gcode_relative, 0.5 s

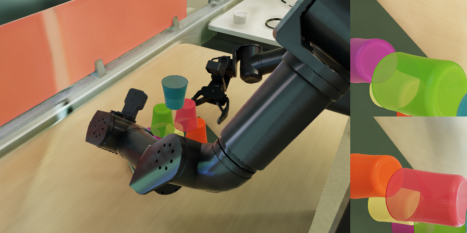R 383 -154 74, -6 82 -58, 100 7 0, 95. L 472 64 84, 5 -68 -73, -100 -7 0, 95. Camera -24 696 762, 42 -69 -58, -85 -52 0

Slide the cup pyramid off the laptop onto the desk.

T1 G91 G1 X-1.9 Y37.1 Z-26.6 A0.0 B0.0 C0.0 S94.9
T2 G91 G1 X2.1 Y-30.0 Z-33.0
